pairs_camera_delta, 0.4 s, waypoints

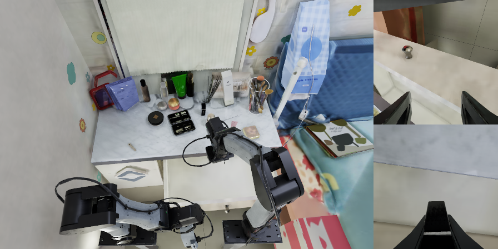R 129 144 963, -2 41 91, 97 -21 12, 20. L 40 359 881, 51 25 82, -83 38 40, 55. Camera 924, -2 -56 -83

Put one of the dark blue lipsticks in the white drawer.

R: position x=+20 y=+34 z=+11 rotation rx=-0.7 ry=-0.9 rz=-0.6 grip=-12 | L: position x=-7 y=-46 z=-51 rotation rx=-2.8 ry=+4.2 rz=-3.3 grip=+1
